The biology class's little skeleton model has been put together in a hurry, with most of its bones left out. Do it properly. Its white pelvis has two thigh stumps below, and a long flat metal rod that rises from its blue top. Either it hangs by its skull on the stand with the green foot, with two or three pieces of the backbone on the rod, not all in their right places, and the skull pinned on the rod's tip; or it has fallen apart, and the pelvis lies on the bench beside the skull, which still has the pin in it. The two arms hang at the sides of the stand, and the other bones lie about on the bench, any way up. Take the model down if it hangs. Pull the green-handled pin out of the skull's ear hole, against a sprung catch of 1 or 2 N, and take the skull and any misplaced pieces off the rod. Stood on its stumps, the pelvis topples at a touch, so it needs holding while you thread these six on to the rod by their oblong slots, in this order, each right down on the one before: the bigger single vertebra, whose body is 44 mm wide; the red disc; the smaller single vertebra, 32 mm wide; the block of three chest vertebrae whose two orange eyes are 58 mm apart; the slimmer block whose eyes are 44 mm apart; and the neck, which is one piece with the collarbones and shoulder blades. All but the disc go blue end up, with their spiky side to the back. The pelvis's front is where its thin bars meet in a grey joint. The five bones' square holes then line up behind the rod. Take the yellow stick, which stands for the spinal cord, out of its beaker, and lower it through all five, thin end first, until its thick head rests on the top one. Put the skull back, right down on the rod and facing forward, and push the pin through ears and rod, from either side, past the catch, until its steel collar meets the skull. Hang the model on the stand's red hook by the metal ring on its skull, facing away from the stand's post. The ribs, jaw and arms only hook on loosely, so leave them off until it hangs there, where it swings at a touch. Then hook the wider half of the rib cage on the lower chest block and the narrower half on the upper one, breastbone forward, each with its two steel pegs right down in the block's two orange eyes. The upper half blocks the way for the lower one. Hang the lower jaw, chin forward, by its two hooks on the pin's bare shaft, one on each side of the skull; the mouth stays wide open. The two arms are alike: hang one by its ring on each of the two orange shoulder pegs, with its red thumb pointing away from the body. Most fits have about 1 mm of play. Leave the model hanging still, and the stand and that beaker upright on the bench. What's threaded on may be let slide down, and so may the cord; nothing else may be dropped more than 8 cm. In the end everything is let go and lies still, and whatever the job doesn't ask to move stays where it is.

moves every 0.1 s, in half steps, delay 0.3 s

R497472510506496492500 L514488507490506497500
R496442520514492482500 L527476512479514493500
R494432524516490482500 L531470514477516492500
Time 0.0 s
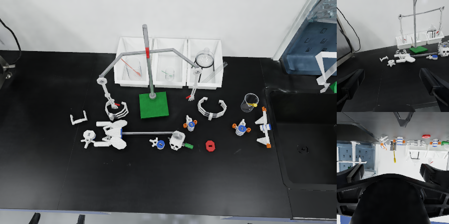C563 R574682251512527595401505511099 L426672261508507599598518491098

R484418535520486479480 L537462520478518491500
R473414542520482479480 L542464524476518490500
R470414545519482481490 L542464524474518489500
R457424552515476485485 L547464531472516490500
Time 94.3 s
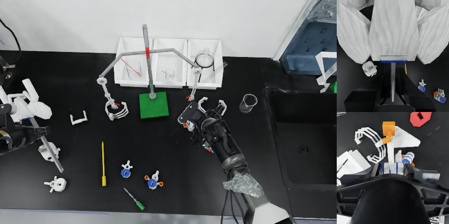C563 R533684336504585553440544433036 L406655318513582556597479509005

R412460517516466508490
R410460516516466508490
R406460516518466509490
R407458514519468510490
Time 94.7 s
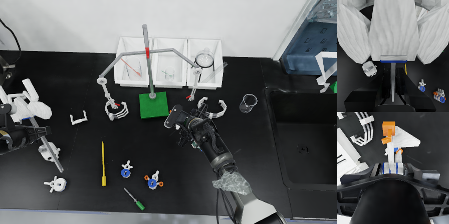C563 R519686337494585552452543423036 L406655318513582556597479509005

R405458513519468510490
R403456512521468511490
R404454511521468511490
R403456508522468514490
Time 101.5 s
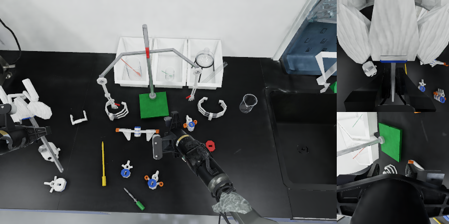C563 R501680332464558573507580440044 L406655318513582556597479509005

R512472507528486485500 L581518484497518489496
R511472506527484487500 L587514480498518487496
R509474505527484487500 L585514479498518487496
R504474500528482490500 L587516476496520486496
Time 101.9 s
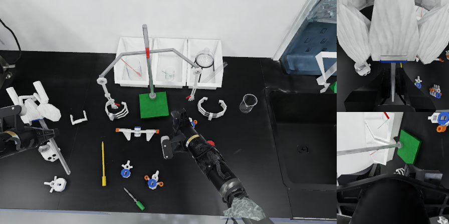C563 R507671334463545582516590458041 L413658317519583553597475504005

R502474496528480490500 L590516475496520486496
R500476496525482491500 L586516475496520486496
R496478491524480488500 L589516472496520486496
R493480487523480490500 L590518471496520486496
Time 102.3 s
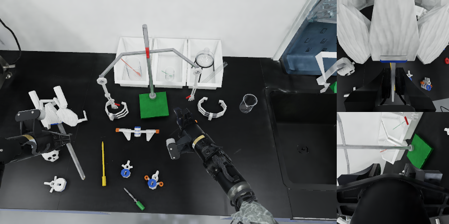C563 R510664334458533585524594475041 L426660314529582549595469496005

R493484487522480489500 L586518470496520486496
R491488484520478488500 L587518467494520486496
R490490481520478488500 L588518465492522485496
R491494479517478489500 L586516466492520485496
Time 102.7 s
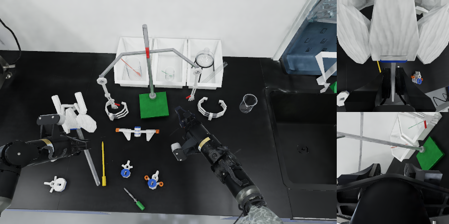C563 R511656332451523584531595493041 L440663310538581544592463487005

R488498476517476489500 L588518462492520485496
R489502474515476488500 L588520461492520485496
R488506476513478489500 L585520459492520485496
R488510471512476490500 L586520457491522484496
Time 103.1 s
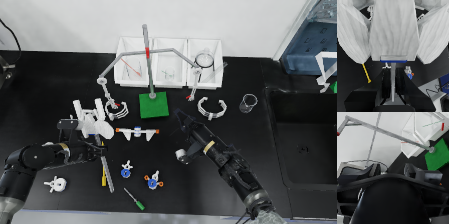C563 R510650328442515580538592510041 L452666306548579538588457479005

R487514468510476489500 L589520456488522485496
R488516471507478490500 L584522456488520485496
R488520467507476488500 L585526454487520486496
R489524460507474486500 L587530451485520485496
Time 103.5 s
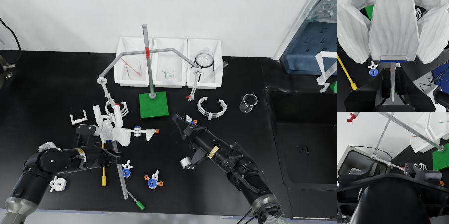C563 R508646321432510572541587527041 L465668302557576532582451471005

R491528470504478488500 L572526457487518486496
R492534464502476488500 L562522460488516489496
R492540460502474488500 L554520463488514489496
R495540475498480490500 L541516470489512492496
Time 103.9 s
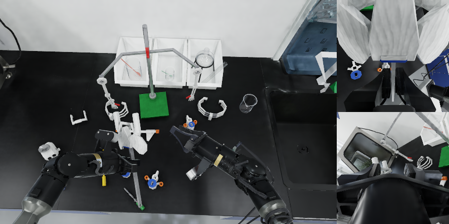C563 R506644312421510561542580542041 L478670296564573524576445465005

R494540481496484491500 L527514474489508494496
R496542486496486491500 L516510479491506495496
R497542489493488492500 L510508481491504495496
R498542495492492494500 L511508479490506497496
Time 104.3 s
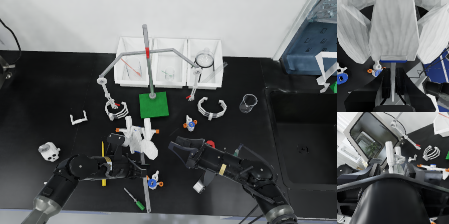C563 R505644303413512549540575553041 L484672294567571520572442462005

R499538506490498497500 L511508479490506497496
R497536514489500499500 L508506480490506497496
R495536518489502499500 L507506483492504498496
R492538519489502499500 L503504490
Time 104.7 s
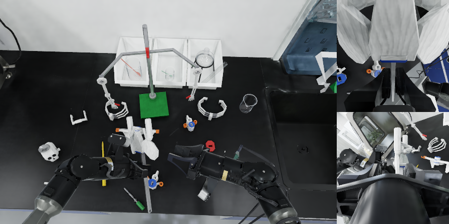C563 R504646296409517538538570561041 L485672293568571519572442462005

R490536519490502502500 L503502495
R486536518490500502500
R485536519490502502500
R490534524490504502500
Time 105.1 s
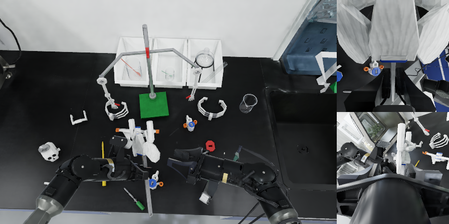C563 R503647294408520534538568563041 L486673291569571516571440463005

R494534529490506502500
R495532531489508503500
R496532534489508503500
R496530534489508503500
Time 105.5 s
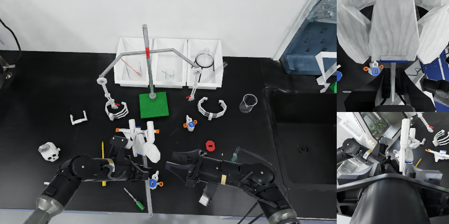C563 R502648292407521531536568564041 L486673291569571516571440463005

R498526530491508504500
R499516524495508502500
R499506515
R499502506
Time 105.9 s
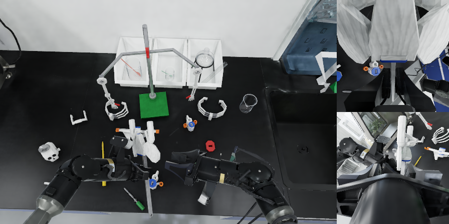C563 R502651293407521531536570562041 L486673291569571515571440463005

hold
hold
hold
R481502506501498503500
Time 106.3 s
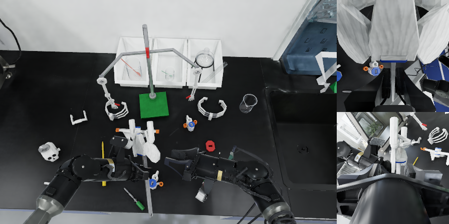C563 R502652296408522533538571559041 L486673291569571515571440463005

R464506513
R468508513
R469506511
R472504510
R475502509
